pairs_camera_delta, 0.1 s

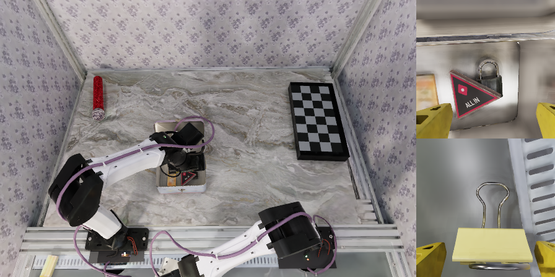R -45 424 834, -6 47 88, 25 -85 47, 71. L -63 99 961, 21 31 93, 97 -14 -18, 67. Camera 952, -1 -51 -86

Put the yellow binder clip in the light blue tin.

R: position x=-1 y=+2 z=+5 rotation rx=-0.4 ry=-0.1 rz=+1.8 grip=+1 | L: position x=-21 y=-19 z=-34 rotation rx=-1.5 ry=-2.0 rz=-0.7 grip=-1
